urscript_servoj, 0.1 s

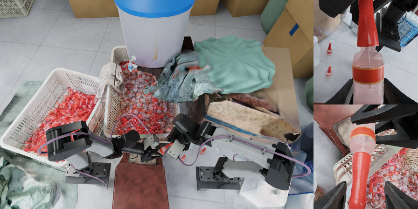R joints 58 66 45 -42 -9 -95, 123 -78 490, 11 47 -88, 39 79 47, 42. L joints -66 90 17 48 25 -14, 80 -27 441, -5 -92 -39, -91 -12 39, 30. Camera -164 -1 1324, 50 0 -86, 3 -100 2
servoj([1.0166, 1.1546, 0.7893, -0.7265, -0.1544, -1.6613]) # right
rq_move(137) # right
servoj([-1.1551, 1.5790, 0.2978, 0.8329, 0.4296, -0.2437]) # left
rq_move(171) # left

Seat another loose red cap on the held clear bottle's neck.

servoj([0.8440, 1.2436, 0.8582, -0.8562, -0.5035, -1.8487]) # right
rq_move(135) # right
rq_move(255) # left
